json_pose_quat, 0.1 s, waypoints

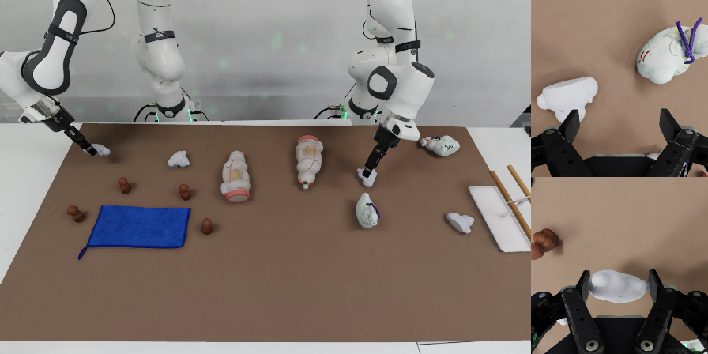R 334 -623 87, 10 36 -93, -68 -66 -33, 66. L 434 324 91, 31 -23 -92, 73 -57 38, 86. Camera 1036 -40 875, -59 2 -80, 1 100 2
{"right": {"position": [0.334, -0.623, 0.087], "rotation": [0.188, -0.911, 0.367, 0.019], "gripper": 0.066}, "left": {"position": [0.434, 0.324, 0.091], "rotation": [0.173, 0.881, 0.430, 0.091], "gripper": 0.086}}

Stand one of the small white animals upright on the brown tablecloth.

{"right": {"position": [0.375, -0.646, 0.084], "rotation": [0.192, -0.927, 0.304, -0.109], "gripper": 0.026}, "left": {"position": [0.394, 0.331, 0.088], "rotation": [0.069, 0.920, 0.339, 0.185]}}
